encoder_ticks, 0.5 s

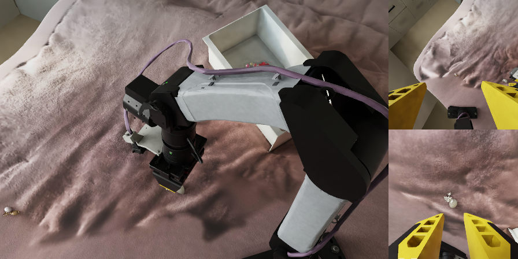R joints 35 91 58 -56 -1 -9, 214 -74 63, 0 3 -100, 70 -71 -2, 34. L joints 12 77 101 -85 5 11, 273 275 321, 49 2 -87, 0 -100 -2, 94. Camera -130 5 706, 56 -18 -81, -29 -96 1
2452,3084,2702,1416,2034,1948,34,2188,2928,3193,1084,2105,2171,94

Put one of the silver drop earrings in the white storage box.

2453,3133,2636,1530,2027,2021,34,2188,2928,3193,1084,2105,2171,94
